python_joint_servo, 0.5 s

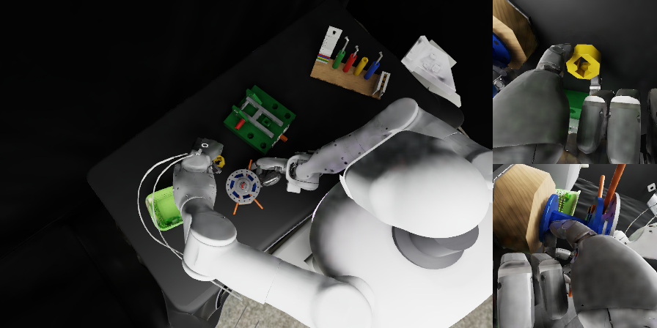R joints 57 -12 -19 73 -34 -37 6, 353 172 62, -8 94 -34, -88 10 46, 0, tips -36 -92 188, -35 -96 188, -22 -78 94, -2 -80 88, 17 -86 79. L joints 93 -30 -52 59 -87 -15 22, 484 206 40, -12 5 -99, 82 -56 -13, 39, tips -54 73 192, -54 125 193, -27 82 91, -7 83 86, 12 89 76. Camera 222 258 1208, 16 -11 -98, -59 -81 -1
right.servo_j([1.004, -0.201, -0.326, 1.281, -0.601, -0.650, 0.101])
right.gripper.move(0.000)
right.move_thumb(-0.036, -0.092, 0.188)
right.move_index(-0.035, -0.096, 0.188)
right.move_middle(-0.022, -0.078, 0.094)
right.move_ring(-0.002, -0.080, 0.088)
right.move_little(0.017, -0.086, 0.079)
left.servo_j([1.616, -0.522, -0.905, 1.037, -1.519, -0.266, 0.384])
left.gripper.move(0.039)
left.move_thumb(-0.054, 0.073, 0.192)
left.move_index(-0.054, 0.125, 0.193)
left.move_middle(-0.027, 0.082, 0.091)
left.move_ring(-0.007, 0.083, 0.086)
left.move_little(0.012, 0.089, 0.076)

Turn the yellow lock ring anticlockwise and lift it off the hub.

left.servo_j([1.546, -0.488, -0.896, 0.955, -1.509, -0.292, 0.401])
left.gripper.move(0.000)
